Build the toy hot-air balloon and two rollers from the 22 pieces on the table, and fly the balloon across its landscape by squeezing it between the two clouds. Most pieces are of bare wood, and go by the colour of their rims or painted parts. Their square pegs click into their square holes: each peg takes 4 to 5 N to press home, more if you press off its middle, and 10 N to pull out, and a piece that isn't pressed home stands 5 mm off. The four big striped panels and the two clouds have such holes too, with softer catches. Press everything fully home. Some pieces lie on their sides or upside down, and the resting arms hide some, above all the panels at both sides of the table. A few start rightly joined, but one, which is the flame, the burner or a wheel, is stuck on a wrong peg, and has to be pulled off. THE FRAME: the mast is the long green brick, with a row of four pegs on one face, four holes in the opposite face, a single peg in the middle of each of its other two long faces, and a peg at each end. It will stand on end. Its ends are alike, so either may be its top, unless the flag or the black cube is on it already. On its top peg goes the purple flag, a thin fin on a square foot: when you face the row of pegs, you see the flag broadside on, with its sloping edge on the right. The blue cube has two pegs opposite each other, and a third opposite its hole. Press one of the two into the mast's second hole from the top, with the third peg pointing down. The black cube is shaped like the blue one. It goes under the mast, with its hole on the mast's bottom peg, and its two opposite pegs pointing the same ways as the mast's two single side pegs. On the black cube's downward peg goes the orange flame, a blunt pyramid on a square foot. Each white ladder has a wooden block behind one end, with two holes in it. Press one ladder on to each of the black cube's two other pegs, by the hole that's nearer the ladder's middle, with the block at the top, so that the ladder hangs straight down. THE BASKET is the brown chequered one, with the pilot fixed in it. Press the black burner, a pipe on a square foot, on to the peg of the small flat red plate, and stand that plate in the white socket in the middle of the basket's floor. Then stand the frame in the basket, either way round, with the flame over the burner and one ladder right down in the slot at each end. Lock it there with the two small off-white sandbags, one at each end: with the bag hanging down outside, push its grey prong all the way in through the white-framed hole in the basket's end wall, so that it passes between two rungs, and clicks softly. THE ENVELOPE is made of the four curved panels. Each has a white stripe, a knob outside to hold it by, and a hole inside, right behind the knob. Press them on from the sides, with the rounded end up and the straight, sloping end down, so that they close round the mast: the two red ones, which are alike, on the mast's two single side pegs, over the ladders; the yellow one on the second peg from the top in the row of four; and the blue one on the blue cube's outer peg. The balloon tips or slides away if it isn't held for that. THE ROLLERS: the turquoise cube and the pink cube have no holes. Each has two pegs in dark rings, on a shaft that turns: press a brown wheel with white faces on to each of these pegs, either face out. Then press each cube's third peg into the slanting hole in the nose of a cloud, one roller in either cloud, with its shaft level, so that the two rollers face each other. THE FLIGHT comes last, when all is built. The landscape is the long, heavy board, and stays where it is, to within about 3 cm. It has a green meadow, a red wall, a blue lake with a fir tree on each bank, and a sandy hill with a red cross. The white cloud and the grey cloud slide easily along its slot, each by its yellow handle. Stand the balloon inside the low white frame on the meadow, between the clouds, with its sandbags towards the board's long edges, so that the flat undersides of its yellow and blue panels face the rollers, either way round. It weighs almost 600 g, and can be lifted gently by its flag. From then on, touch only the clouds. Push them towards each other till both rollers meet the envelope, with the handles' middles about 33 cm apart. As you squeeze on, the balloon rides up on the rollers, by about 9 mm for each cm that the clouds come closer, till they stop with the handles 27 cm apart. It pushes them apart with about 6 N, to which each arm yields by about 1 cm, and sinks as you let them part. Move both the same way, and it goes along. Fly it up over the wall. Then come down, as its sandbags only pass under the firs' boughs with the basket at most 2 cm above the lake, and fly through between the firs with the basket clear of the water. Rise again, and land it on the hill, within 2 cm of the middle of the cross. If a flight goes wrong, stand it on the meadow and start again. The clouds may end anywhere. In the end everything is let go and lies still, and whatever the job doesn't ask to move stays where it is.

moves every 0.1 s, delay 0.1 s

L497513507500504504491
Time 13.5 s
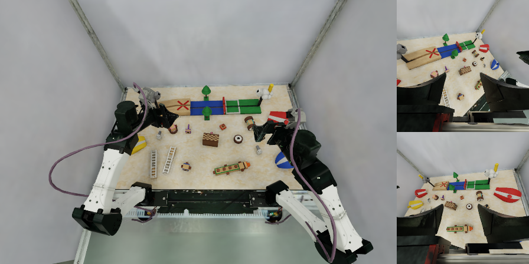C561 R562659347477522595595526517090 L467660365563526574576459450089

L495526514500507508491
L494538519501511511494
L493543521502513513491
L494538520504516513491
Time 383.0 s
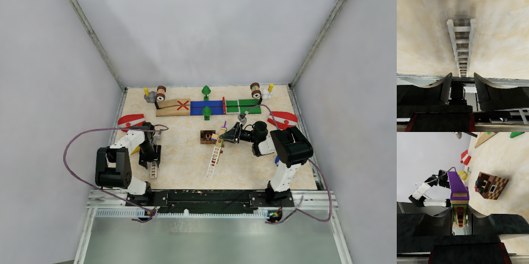C561 R522714363406508532516596523031 L432737331499599487599502511058

L501514496497499499500
L501511496497499499500
L501510497497499499500
L501510497497499499500
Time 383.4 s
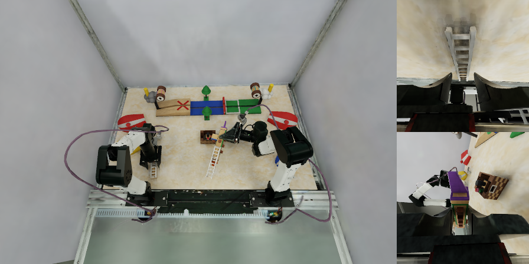C561 R522714363406508532516596523031 L432740331499599487599502511058

L501510496496499499500
L500508495496499499500
L500506495496499499500
L500504495496499499500
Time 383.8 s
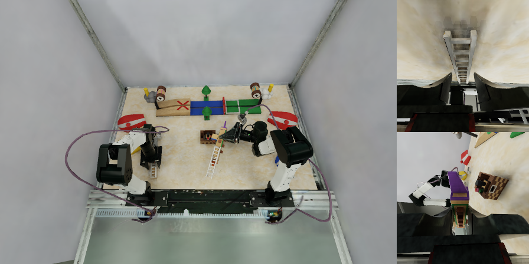C561 R522714363406508532516596523031 L432742331499599488599502511058

L501503495496499499500
L501503494495499499500
L501503494495499499500
L501503494496499499500
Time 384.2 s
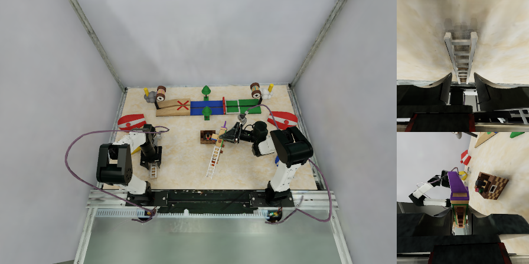C561 R522714363406508532516596523031 L431742331499599488599502511058

L501502494496499499500
L501502495496499499500
L501502494496499499500
L501502494496499499500
L501502494496499499500
L501502494496499499500
L501502494496499499500
L501502495496499499500
L501502496497499499500
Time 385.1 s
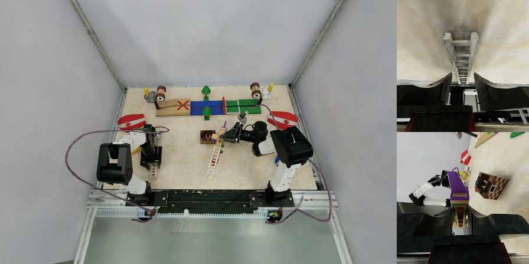C561 R522714363406508532516596523031 L431742331499599486599502511058

L501501498
hold
hold
L500499499499499499460
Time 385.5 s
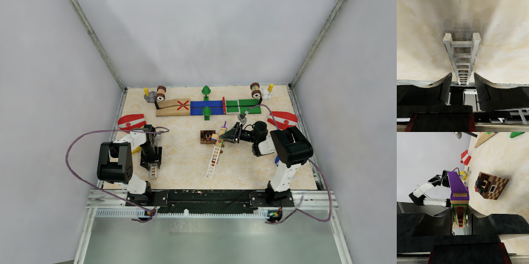C561 R522714363406508532516596523031 L431743330499599486599503511058

L500499499499499500460
L501499499499499500460
L501500499499500500470
L501500499499500500470
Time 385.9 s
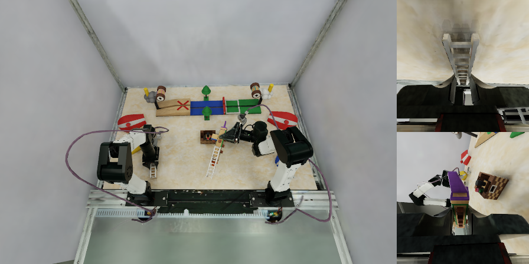C561 R522714363406508532516596523031 L431743330499599486599503512031

L501499499499500500470
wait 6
R497497505492501499490 L501487499
R494495510484502498490 L501475500
R492491515478503497490 L501463501
R490485521477504497490 L501455505503500499490
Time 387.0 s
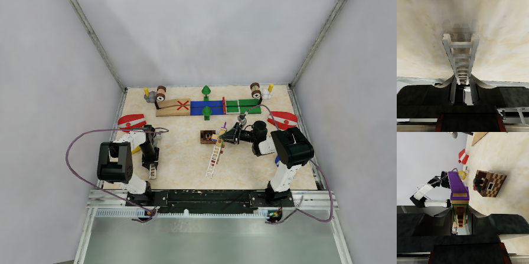C561 R522715365407514533518598511031 L431739329499598482599503512031

R489486520475504497490 L503453505510502503490
R490490518472504497490 L504455502514504507490
R490493516470504496490 L512460503518506511490
R490492516470504496490 L516463508521505512490
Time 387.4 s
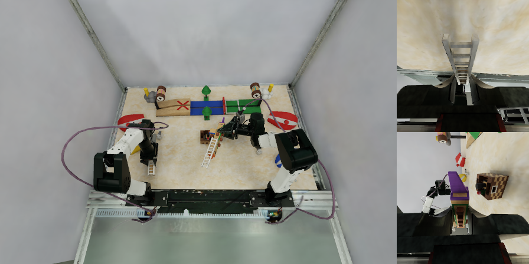C561 R519712370408524532521597488031 L433727330496600493600505507031

R490489515471504497490 L520468514524503512490
R490487514471504497490 L522471517525501512490
R490488513470503497490 L523472520528499511490
R490488513470503497490 L524472523529498509490
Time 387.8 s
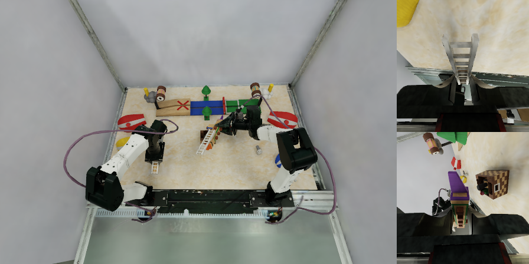C561 R517709375411534529523590463031 L441720331486598513599515497031

R490491513469503497490 L525471525532496506490
R490497512468503497490 L526470527533495504490
R490501510466503496490 L527468529535494502490
R490500510466503496490 L529467531536493499490
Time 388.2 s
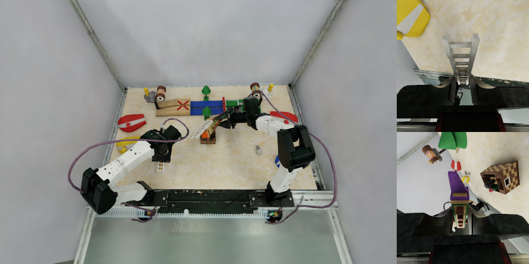C561 R515705381413543524522578442031 L450714333480591535597523497031

R489497509467503496490 L530465532537493497490
R489495509468503497490 L531464532538493494490
R489495508467503497490 L533463532538493492490
R490496507467503497490 L534462532537492491490
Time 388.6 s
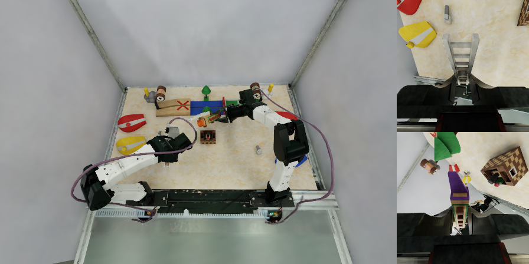C561 R513702385415551515522559423031 L458709337481579558597523502031

R490495507467503497490 L535461532537492488490
R490495506466503497490 L536461532537492487490
R490494502466503497490 L535461530536492484490
R490494498466503498490 L536459529535492483490
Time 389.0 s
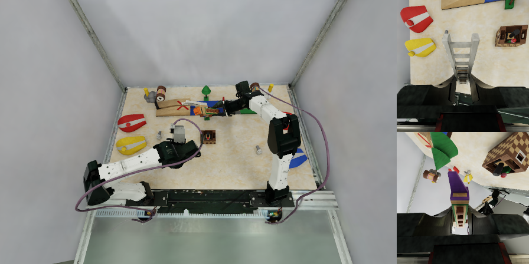C561 R511700391418556506519537409031 L468702342485562577599515508031

R494498481471501499490 L536458528534492481490
R498501467477500500490 L537457527533492479490
R499501468484499501490 L537456526533492477490
R498496475489499503490 L537455525532492476490
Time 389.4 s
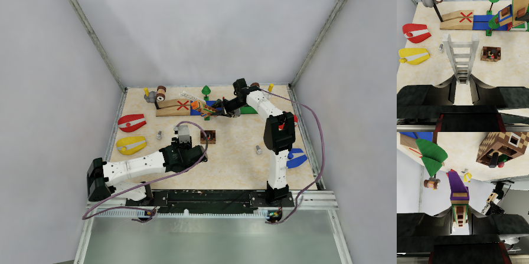C561 R511703387420560496517516403031 L478696347490544589599499512031

R496484485495499504490 L536456523530492475490
R496479490498499505490 L534459521528492475490
R496479490499498505490 L531462520526492475490
R496481490498498505490 L530463518524492474490
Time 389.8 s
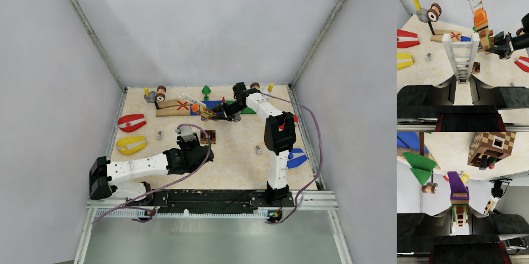C561 R511704386420560495517513402031 L489688352495526596596476512031

R496483490498498505490 L529462520522492473490
R495483490498498505490 L527461522521492471490
R496483490498498505490 L517465526518493474490
R496483490498498505490 L507469528514493477490
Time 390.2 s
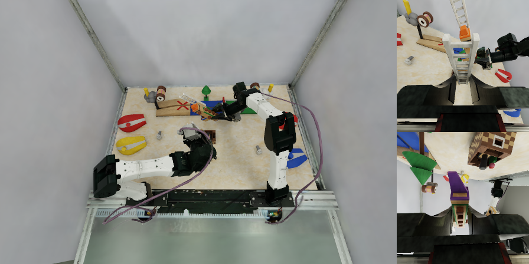C561 R511704386420560495517513402031 L499682356497511599589455508031

R496483490498498505490 L499472528511494481490
R496483490498498505490 L496475524508496485490
R496483490498498505490 L498482518506499490490
R496483490498498505490 L499487514504500493490
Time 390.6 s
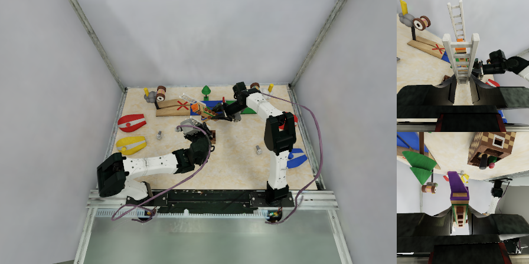C561 R511703385420560494517513402031 L498677364492505600582443510031

R496485492499498505490 L499490512503500495490
R497491494499498504490 L499492512503500496490
R498496497 L500491512503500496490
R498499498 L500490512503500496490
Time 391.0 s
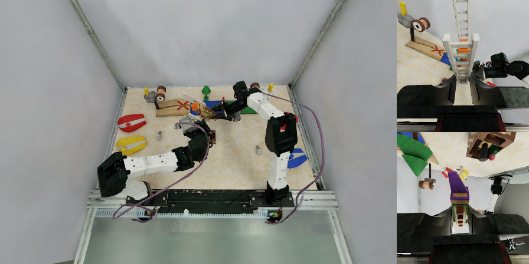C561 R510699384419558493517513402031 L497677367491504599581443510031

R499500498 L500489509503501496490
R499500499 L500488506503501496490
R499500499 L501487504503501495490
R499500499 L501487503503500495490
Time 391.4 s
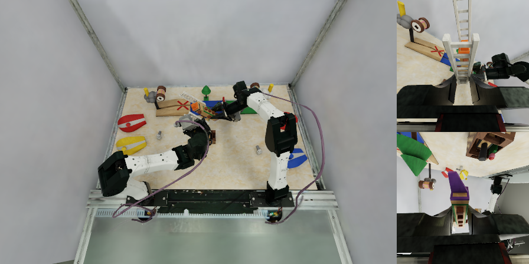C561 R510699384419558493517513402031 L497678368492505600582443509031

R498500499 L500487503503500495490
L500487503503499495490
L500487503503499495490
L499487503503499495490
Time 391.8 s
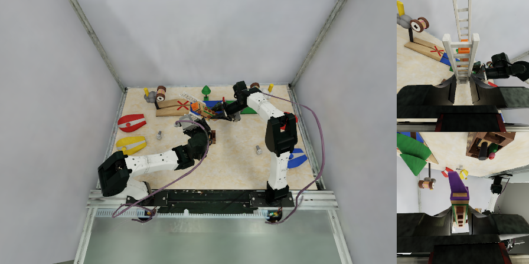C561 R510699383418557493517513402031 L497678368492505600582443509031

L500487503503500495490
L500487503503500495490
L500487503503500495490
L499487503503499495490
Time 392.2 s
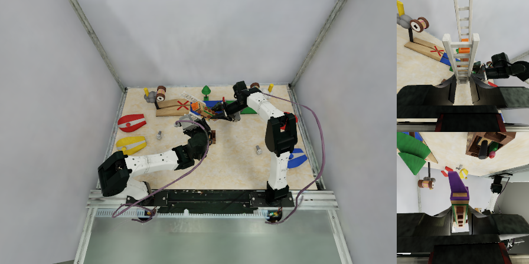C561 R510699383418556493518513402031 L497678368492505600582443509031

L499487503503499495490
R500502500 L499487503503499495490
R500502501 L499487503503499495490
R500502500 L499487503503499495490
R500502500 L500488503503499495490
R500502501 L500489503502500496490
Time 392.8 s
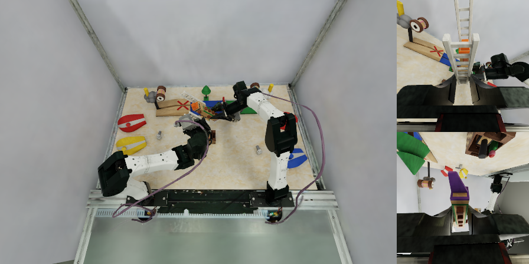C561 R510699383418556492518513402031 L497677369492504600581442509031

R500502501 L500491502502500497490
R500502501 L500493501
R500502501 L501493500
R500502501 L501494500
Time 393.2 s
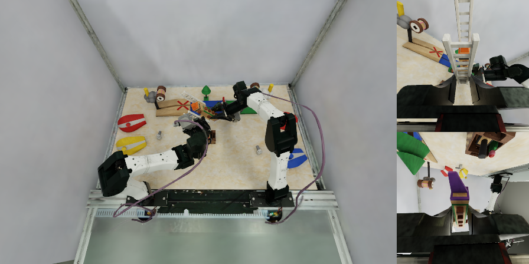C561 R510699383418556492518513402031 L497676369491503600580441509031

R500502501 L501494500
R500502501 L501495500
R500502501 L501495500
R500501500 L499493501501499499490
R500499500 L498491501502498500490
L498491502
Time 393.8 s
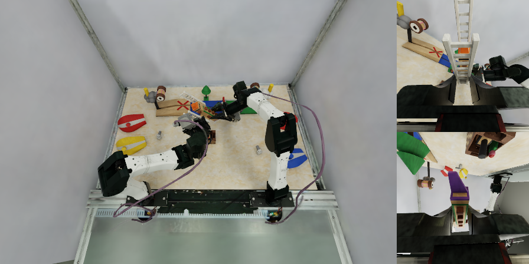C561 R510699383418556492518513402031 L497676369491503600580441509031

L499491503
L499493504
L499494505
L500495504
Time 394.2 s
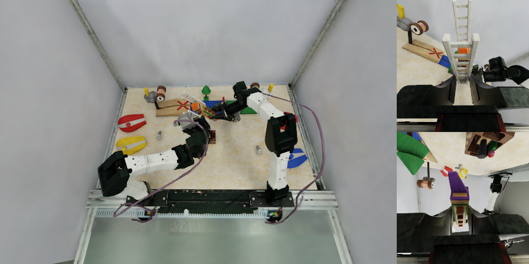C561 R510699383418556492518512402031 L496675370491502600580441509031

L501495503
L502495502
L502495501
L502495501
L502495501
L502495501
L502495501
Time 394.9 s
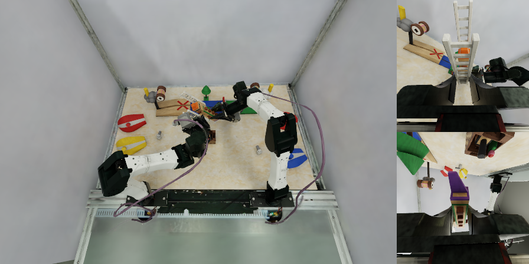C561 R510699383418556492518513402031 L496674370490502600580441509031

L501496501
L501498500
L500499500
hold
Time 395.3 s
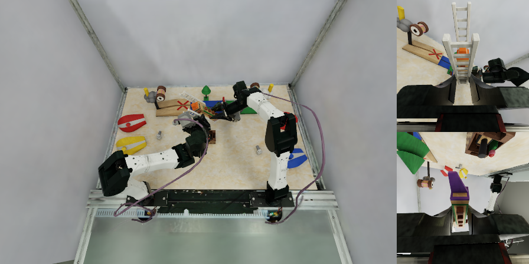C561 R510698383418556492518513402031 L497673371490501600580440509031

L500499501
L500498502
L500498502
L499499503
L499501502
L499502502
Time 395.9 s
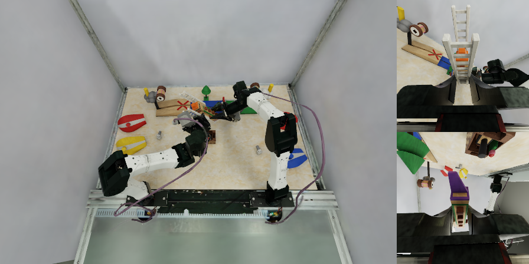C561 R510698383418556492518513402031 L497672371490501599579440509031

L500502501
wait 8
L500501502499501500490
L499501504
L499500504
